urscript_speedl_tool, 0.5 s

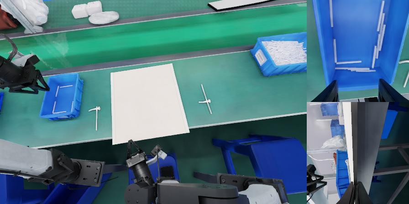R -111 552 76, -41 14 90, 5 99 -14, 4. L -440 426 255, 11 99 0, 98 -10 16, 44. Camera 556, -4 91 42, 100 5 0

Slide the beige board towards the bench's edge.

speedl(in_tool([0.001, 0.001, 0.000, 0.00, 0.00, 0.00]), a=5) # right
rq_move(255) # right
speedl(in_tool([0.031, -0.082, 0.006, -0.04, -0.02, 0.00]), a=5) # left
rq_move(139) # left
